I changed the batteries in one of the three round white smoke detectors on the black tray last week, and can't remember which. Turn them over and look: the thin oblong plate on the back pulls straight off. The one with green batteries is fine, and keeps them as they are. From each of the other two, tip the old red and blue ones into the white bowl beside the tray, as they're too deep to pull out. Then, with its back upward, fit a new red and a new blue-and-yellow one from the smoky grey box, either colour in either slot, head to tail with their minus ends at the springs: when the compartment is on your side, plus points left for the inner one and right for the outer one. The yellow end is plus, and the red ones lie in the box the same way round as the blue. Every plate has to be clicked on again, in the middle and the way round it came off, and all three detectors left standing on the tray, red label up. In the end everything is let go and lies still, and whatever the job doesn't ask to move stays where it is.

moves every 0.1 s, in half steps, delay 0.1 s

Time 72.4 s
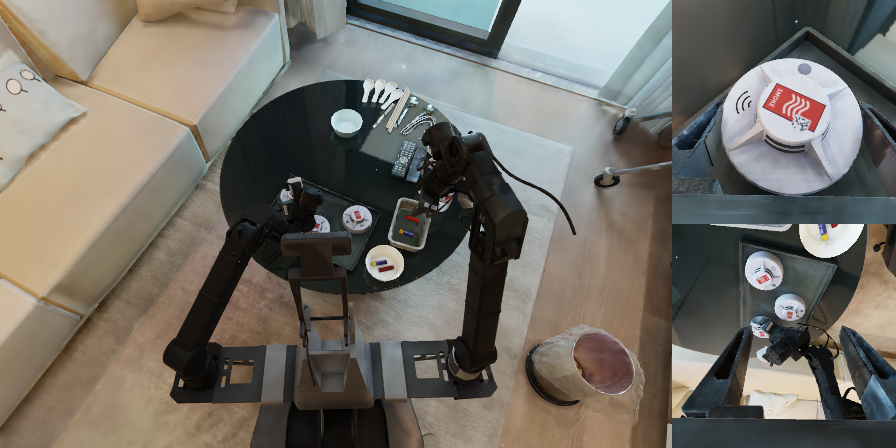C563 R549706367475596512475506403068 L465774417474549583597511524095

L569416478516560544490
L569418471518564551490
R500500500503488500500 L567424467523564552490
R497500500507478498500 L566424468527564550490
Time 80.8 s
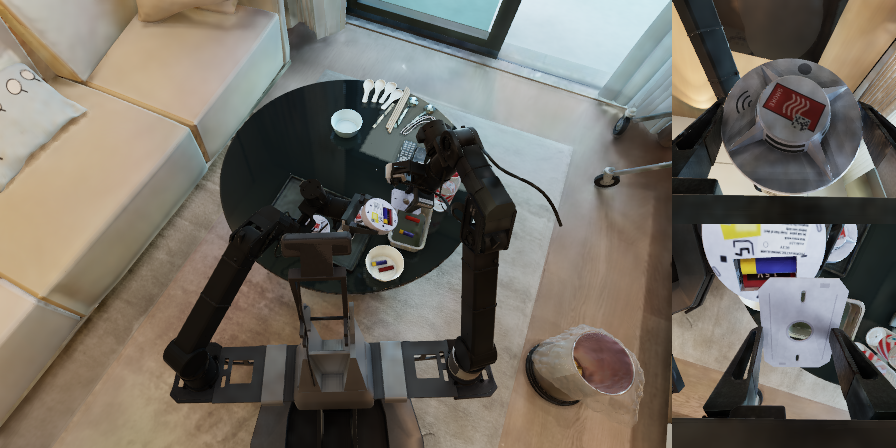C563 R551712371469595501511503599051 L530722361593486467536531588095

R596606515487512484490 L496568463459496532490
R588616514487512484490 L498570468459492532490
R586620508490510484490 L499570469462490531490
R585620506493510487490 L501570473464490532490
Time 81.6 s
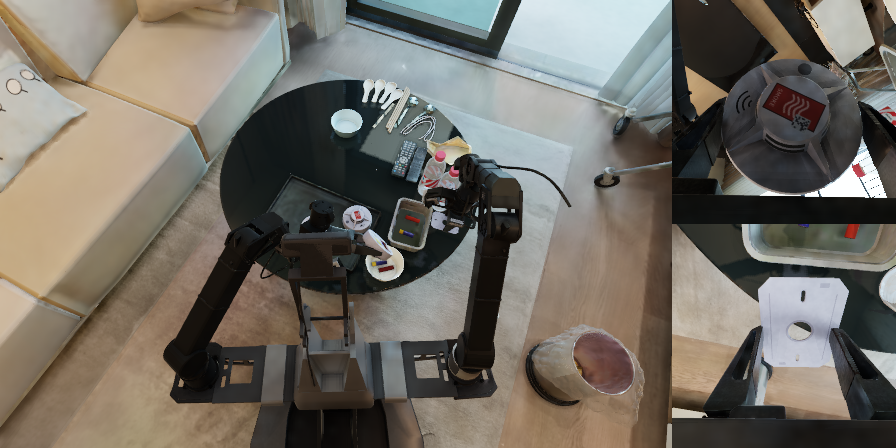C563 R585755378489599499526504597051 L531746352597513480504576564095

R524628514500508484490 L500510497492498507490
R506622515501506486490 L498506499
R494594508499502492490 L498504499
R492572501498502496490 L498504499
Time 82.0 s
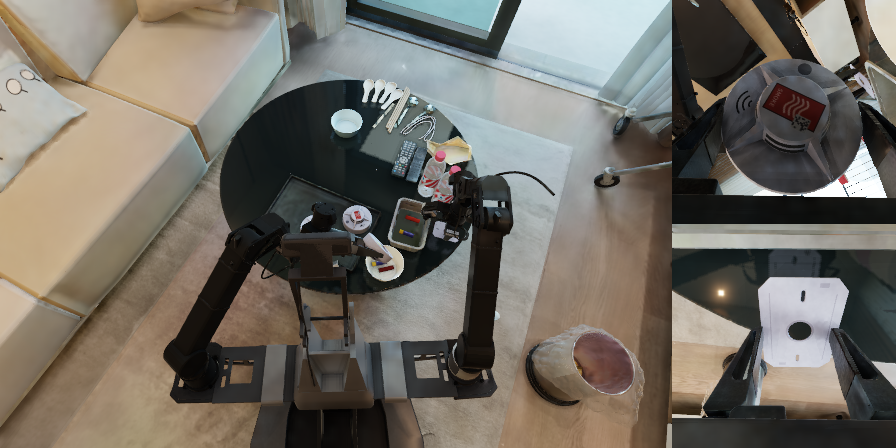C563 R588778381498600500529500596051 L531747351597515480501579562095

R497544500 L498504499
R498526499
R497512498
R498506499
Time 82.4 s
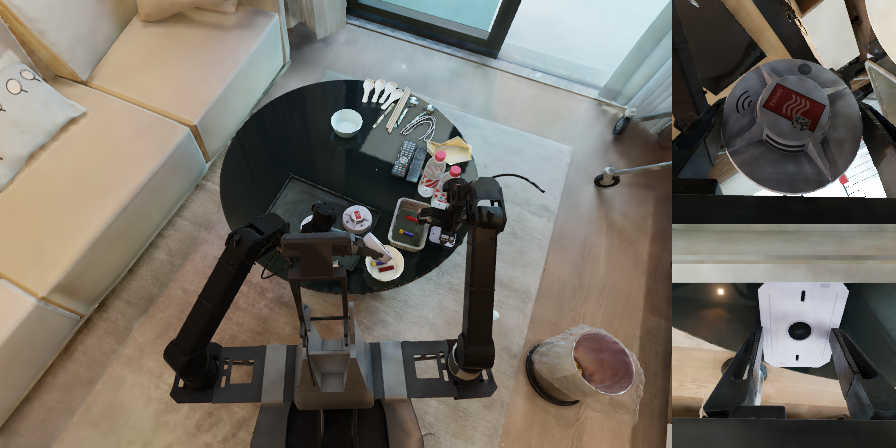C563 R588783382499600500530500595051 L531747351597515480501579562095

R498504499
R498504499
R498504499
R498504499
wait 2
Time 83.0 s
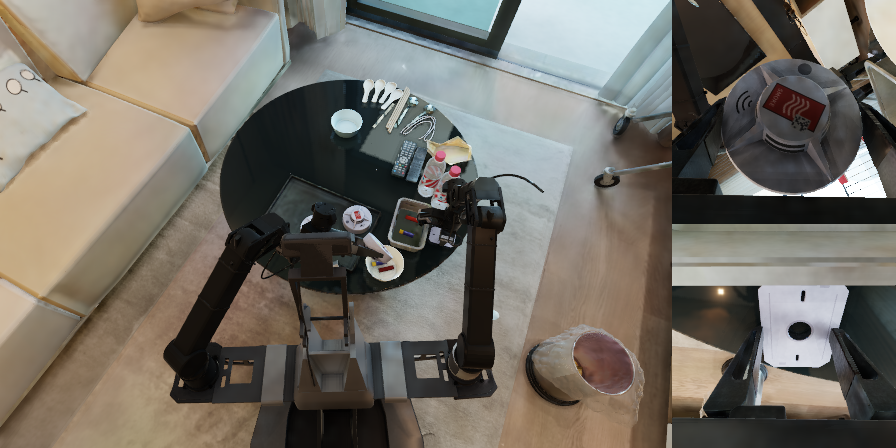C563 R588784381499600500531500595051 L531747351597515480501579562095

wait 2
R498500499500500500515 L501506498498500503490
R500500500500500500515 L501512498495498506490
R500494500500500500512 L504526495488494516490
R499490502 L505536491481492523490
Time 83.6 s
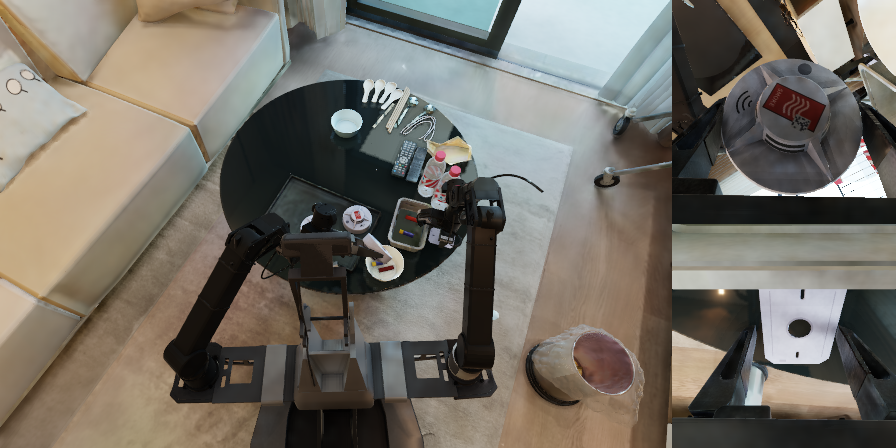C563 R588784381499600500531500595064 L531750352597519482495581558095

R493468502 L507534488473490530490
R488448503 L510524490468486533490
R463422508502502501500 L512508494465482534490
R439410515502504501500 L511500496465480534490
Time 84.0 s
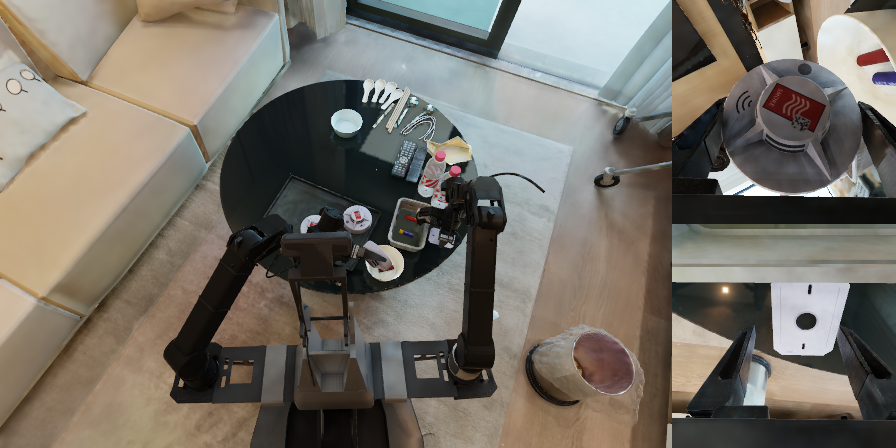C563 R585777380499600498533502595064 L532758349591539485468588535095

R405424519502504501500 L511496499465480531490
R386444521504506501500 L512492502463480530490
R394480517504504501500 L513492506460480527490
R413508512503502500500 L515492507459480526490
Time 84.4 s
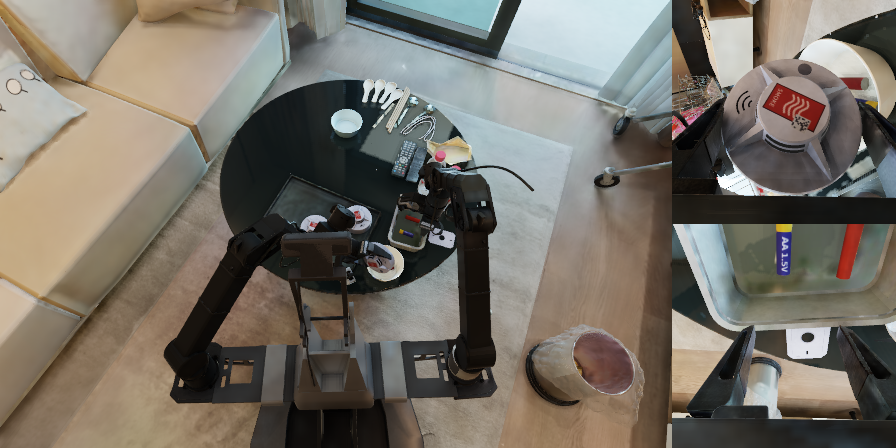C563 R565766384498600500537500593064 L533759349582555485444583503095

R452524505 L514498508458478523490
R480528499 L514504508457478522490
R496514502 L512508507457478519490
R500504503 L511508509458478515490
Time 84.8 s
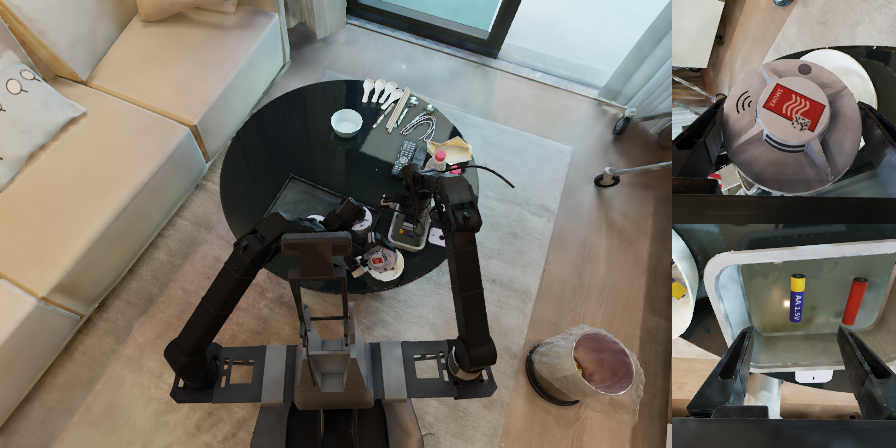C563 R559770384499600499537501593064 L535759351575563480434568468095

L508504506470484509490
L505502507481490505490
L502500504490496502490
hold
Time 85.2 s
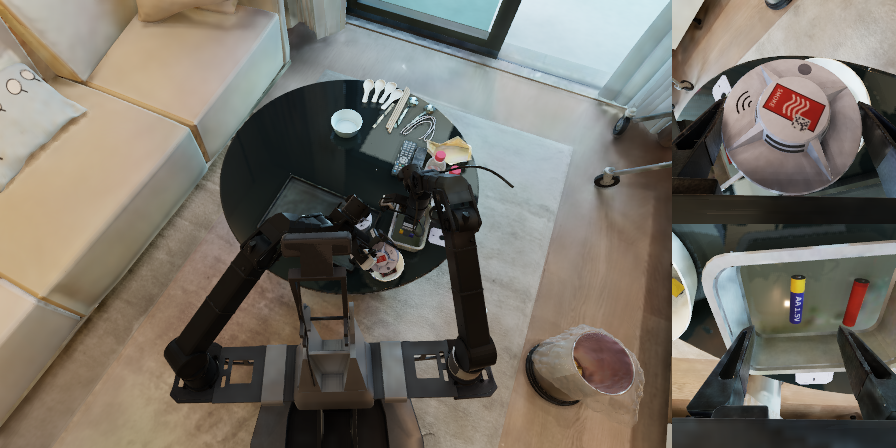C563 R559770384499600499537501593064 L536760351574563476434559452095

hold
hold
hold
hold
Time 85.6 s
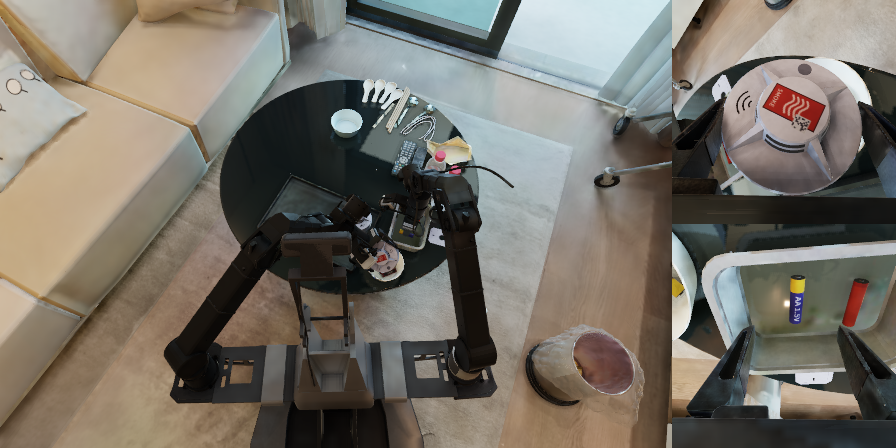C563 R559770384499600499537501593064 L536759351574563476434559452095

hold
hold
hold
R500500500500500500460
R500500500500500500460
